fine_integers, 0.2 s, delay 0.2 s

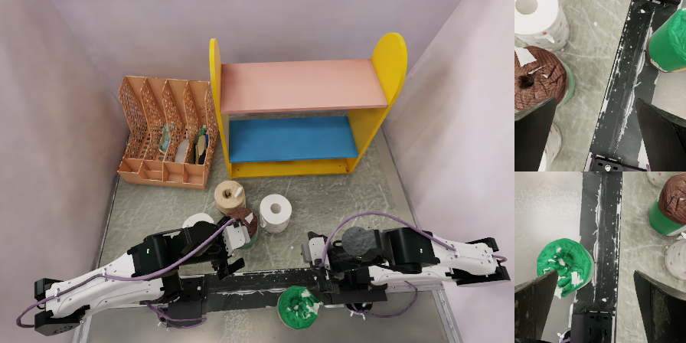R -2 -102 261, -5 82 -56, 100 5 -2, 81. L 70 76 216, 20 -78 -59, -97 -26 1, 83. Camera -122 30 988, 50 -3 -87, -6 -100 0
-161,-10198,26143,-15931,-16580,-8226,8071,6983,7585,21563,19028,-14535,9573,8331

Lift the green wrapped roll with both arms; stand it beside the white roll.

-4217,-12675,21721,-15456,-16659,-8352,8040,-842,4171,19390,18131,-14785,9730,8268
